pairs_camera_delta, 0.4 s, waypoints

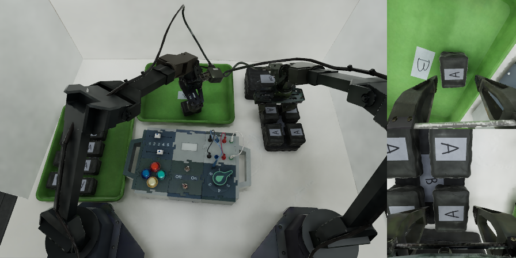R 274 -65 779, 2 45 89, -100 1 2, 66. L -10 -100 813, 3 45 89, 32 84 -44, 66. Camera 746, -2 -44 -90

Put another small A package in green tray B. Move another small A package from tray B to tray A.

R: position x=+1 y=+3 z=+9 rotation rx=+0.0 ry=+0.3 rz=+0.3 grip=+1 | L: position x=+0 y=+10 z=+29 rotation rx=+0.4 ry=-0.5 rz=+0.2 grip=+1
